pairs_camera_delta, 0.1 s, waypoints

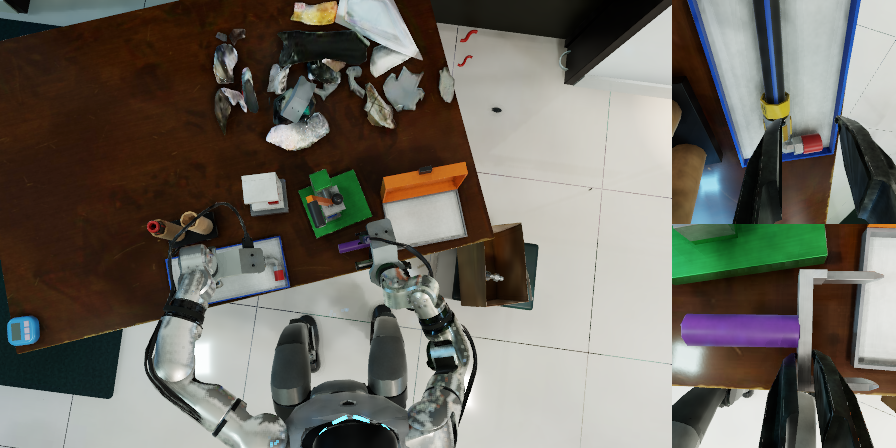R 84 56 1131, -18 -41 89, 97 -23 9, 8. L -250 110 1096, -1 25 97, 19 95 -24, 30. Camera 1189, 0 -10 -99

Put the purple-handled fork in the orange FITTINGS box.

R: position x=+24 y=-9 z=+1 rotation rx=+0.4 ry=+0.2 rz=-0.6 grip=-8 | L: position x=+0 y=-1 z=-1 rotation rx=+0.0 ry=+0.2 rz=-0.4 grip=+1
